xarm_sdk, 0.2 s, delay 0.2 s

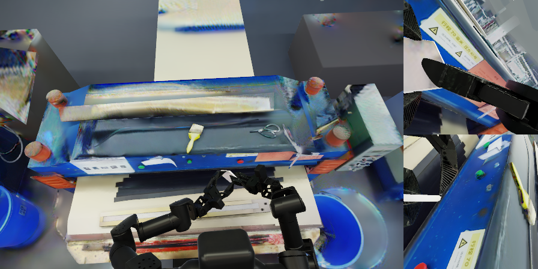R 439 -110 272, 49 70 -53, 70 -67 -25, 4. L 446 -102 258, 69 -70 -18, -66 -51 -56, 72. Camera 78 48 1450, 46 -1 -89, -5 -100 -1
right.set_servo_cartesian([439.4, -109.8, 272.1, -155.0, -54.4, 25.3])
right.set_gripper_position(36)
left.set_servo_cartesian([446.0, -102.2, 258.0, -107.5, -54.3, -121.3])
left.set_gripper_position(646)

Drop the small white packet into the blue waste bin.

right.set_servo_cartesian([438.4, -107.8, 272.9, -154.4, -54.5, 25.2])
right.set_gripper_position(0)
left.set_servo_cartesian([445.3, -101.8, 257.9, -107.5, -54.3, -121.4])
left.set_gripper_position(794)
